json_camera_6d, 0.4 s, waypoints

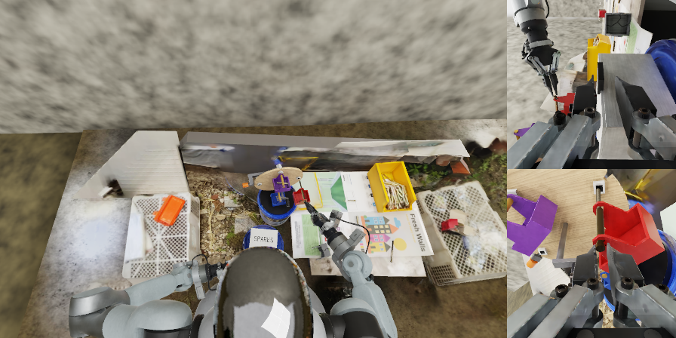R 217 141 1116, -47 -64 61, 64 24 74, 9. L -4 379 1126, 97 -22 10, 1 44 90, 17. Camera 1267, -2 -44 -90
{"right": {"position": [0.217, 0.141, 1.116], "rotation": [0.613, -0.733, -0.294, 0.635, 0.236, 0.735], "gripper": 0.009}, "left": {"position": [-0.004, 0.379, 1.126], "rotation": [0.239, 0.872, -0.428, 0.011, 0.438, 0.899], "gripper": 0.017}}

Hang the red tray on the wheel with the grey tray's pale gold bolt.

{"right": {"position": [0.217, 0.140, 1.118], "rotation": [0.610, -0.737, -0.291, 0.637, 0.237, 0.734], "gripper": 0.000}, "left": {"position": [-0.004, 0.379, 1.126], "rotation": [0.238, 0.872, -0.427, 0.009, 0.437, 0.899], "gripper": 0.018}}
